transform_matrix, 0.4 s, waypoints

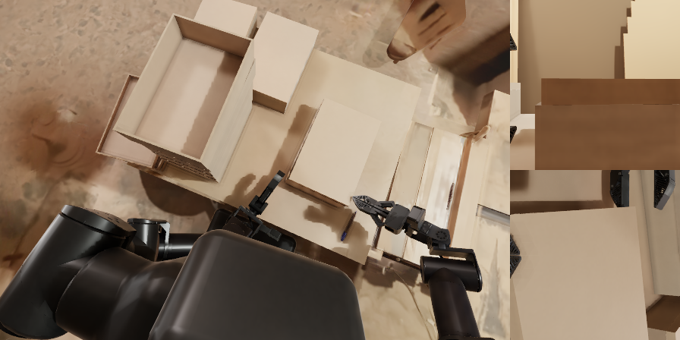R 349 -281 110, 19 82 -54, 97 -23 0, 0. L 330 0 95, 97 -24 -1, 0 0 -100, 58. Camera 157 29 951, 18 7 -98, 39 -92 0
right matrix: 0.122 0.974 0.189 0.349 0.524 -0.225 0.821 -0.281 0.843 -0.001 -0.538 0.110; gripper: 0.000
left matrix: -0.236 -0.004 0.972 0.330 -0.972 0.004 -0.236 0.000 -0.003 -1.000 -0.005 0.095; gripper: 0.058

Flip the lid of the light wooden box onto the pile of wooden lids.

right matrix: 0.122 0.975 0.186 0.344 0.525 -0.223 0.821 -0.266 0.842 -0.003 -0.539 0.108
left matrix: -0.233 -0.003 0.972 0.344 -0.972 0.001 -0.233 -0.002 0.000 -1.000 -0.003 0.093; gripper: 0.057
